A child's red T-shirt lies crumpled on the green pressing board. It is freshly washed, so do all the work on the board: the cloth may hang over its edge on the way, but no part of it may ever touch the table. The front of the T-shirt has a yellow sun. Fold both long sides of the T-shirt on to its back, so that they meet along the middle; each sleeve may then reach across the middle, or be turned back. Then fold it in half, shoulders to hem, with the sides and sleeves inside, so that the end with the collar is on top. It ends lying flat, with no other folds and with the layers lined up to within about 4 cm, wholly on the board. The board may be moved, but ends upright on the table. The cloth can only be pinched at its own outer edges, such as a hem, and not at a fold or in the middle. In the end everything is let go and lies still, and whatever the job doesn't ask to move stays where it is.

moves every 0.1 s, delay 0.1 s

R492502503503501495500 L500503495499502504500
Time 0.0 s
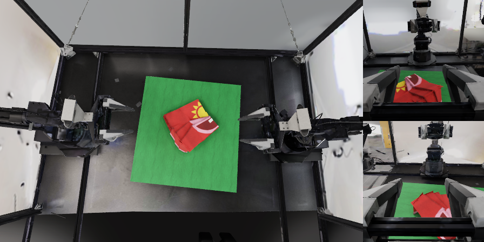C577 R541659281400495495495497600060 L463658287600500497497500400061

R484504506506503490500 L500507490499504509500
R468508511513503480494 L497504491499503517500
R456512514518502472494 L493498495499500523500
R456516515518500469492 L488496508499494522500
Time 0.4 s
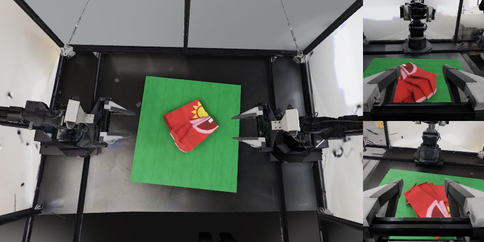C577 R534664283401513498496488599056 L462662284599516494494498400061

R466511509513496477495 L489494516501490514500
R464514506512492473500 L486494529503483512500
R460519504509485469495 L486493531504482509500
R457525502510480465495 L486491531504483506500
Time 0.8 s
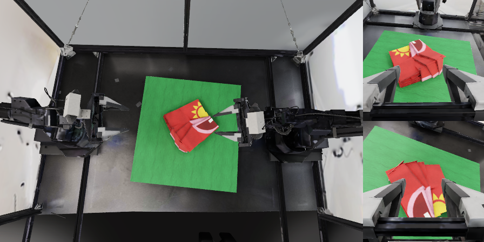C577 R518675287416555497477469592048 L457664292592538509512495401061

R461524499505473468493 L492492520504490502500
R465522495502468471495 L496492510503495500500
R472517494497466477493 L499493503
R476513494493466482495 L500493500
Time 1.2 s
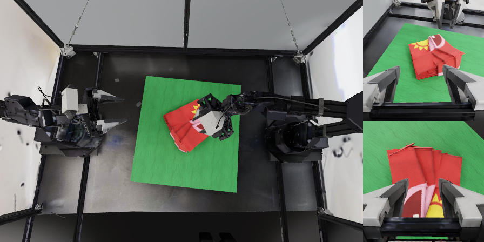C577 R507687286445581479440479577041 L455663297590541518521498402061

R483505495492473489500 L501493500
R489498495492480494500 L501493501
R493491496495489499500 L501495501
R496488497498495502500 L501497500
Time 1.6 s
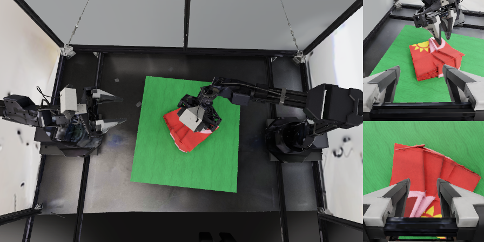C577 R503693285469586459417497556037 L455662297590540519521499402061

R497486497499498503500
R498486497499499503500
R497486497500499504500
R497487497499500503500
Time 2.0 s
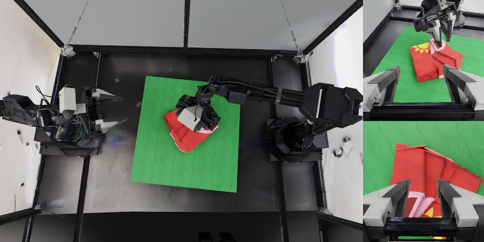C577 R502693285471586457416498554037 L455661297590539519521499402061

R498488498500500503500
R499490498
R500492498
R500495499
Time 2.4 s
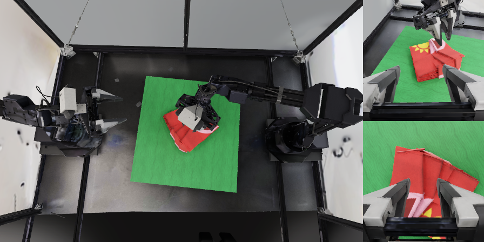C577 R502691285469585457416497554037 L455661297590539519521499402061

R500498499
hold
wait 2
R500505496500499507500
R499511492499499514500
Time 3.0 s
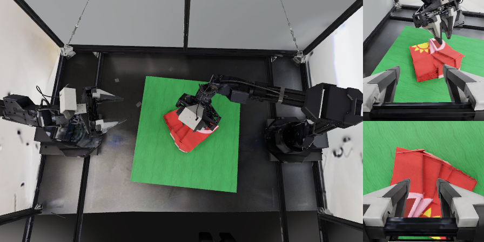C577 R502690285467584457416495554037 L455661297590539519521499402061

R499523488498499521500
R499532486498499525500
R500534490498501517500
R502532496498503507500
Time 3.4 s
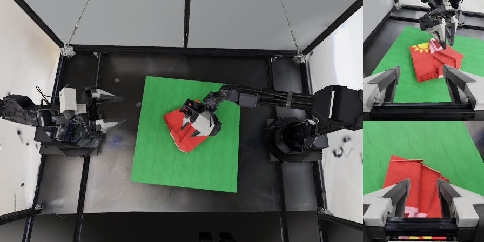C577 R500696281445571456420469551037 L455661297590539519521499402061

R503526498
R504523498
R505521497499500496500
R504517498499500496500
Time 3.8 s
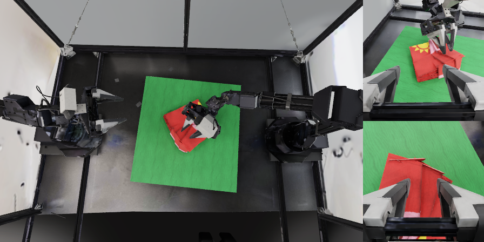C577 R500699280442569456422467552037 L455661297590539519521499402061

R505515497499499496500
R505514497499499497500
R504514498499499497500
R504514498499500497500
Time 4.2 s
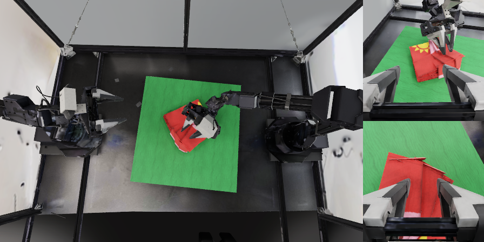C577 R500700280442569456421467552037 L455661297590539519521499402061

R504510499
R502505499
R501503499
R501502499
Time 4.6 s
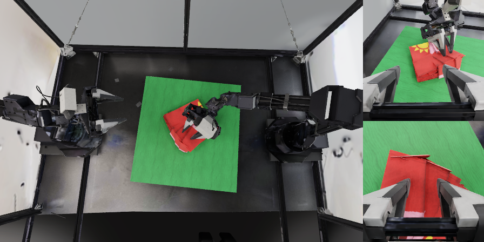C577 R501703280444570456421469553037 L455661297590539519521499402061

R501501499
hold
hold
hold
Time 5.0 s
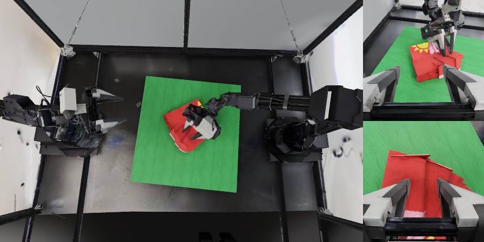C577 R501703280444570456421469553037 L455661297590539519521499402061

hold
hold
R500499499500500500487
R500500500500500500487
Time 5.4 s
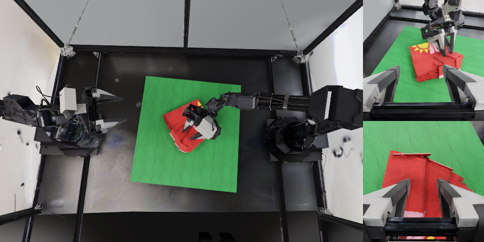C577 R501703280444570456421469553034 L455661297590539519521499402061

R500500500500500500492
hold
hold
hold
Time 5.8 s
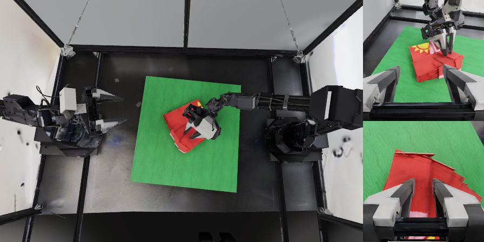C577 R501703280444570456421469553024 L455661297590539519521499402061

hold
R500500501500500500476
R500499501500500500476
R500500501500500500488
